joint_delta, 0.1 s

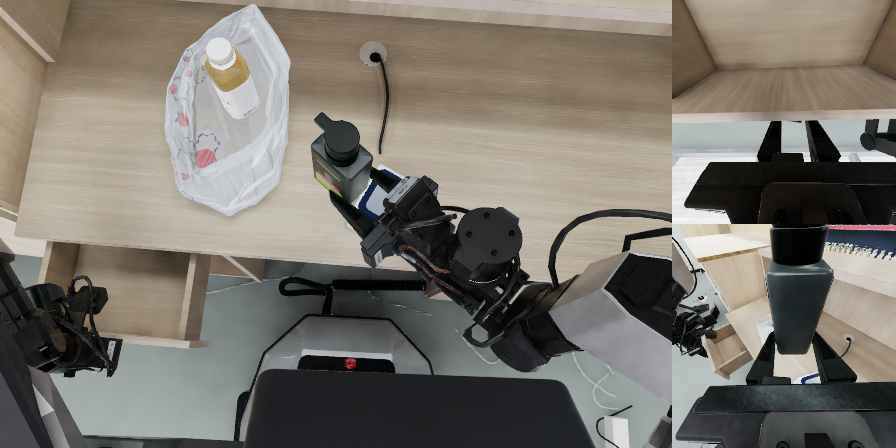R joints 49 113 -33 -79 -1 -13, 337 11 279, 66 73 -19, 74 -67 0, 43. L joints 32 150 -9 -62 -7 35, 129 431 -52, -3 1 -100, -8 -100 0, 26. Camera 156 26 837, 23 1 -97, 2 -100 0

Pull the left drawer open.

R500500500500500500457 L505502500515510497474
